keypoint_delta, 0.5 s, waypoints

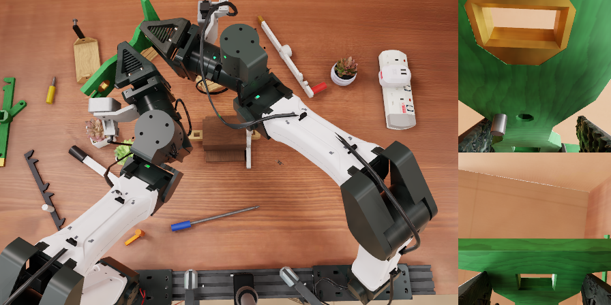R -139 575 391, -89 2 45, 9 99 14, 60. L -172 577 354, -42 -9 90, -9 -99 -14, 55. Camera 880, -1 95 30, 100 1 0

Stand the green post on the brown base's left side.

R500500500504541506496459494 L500503503506504503504496501
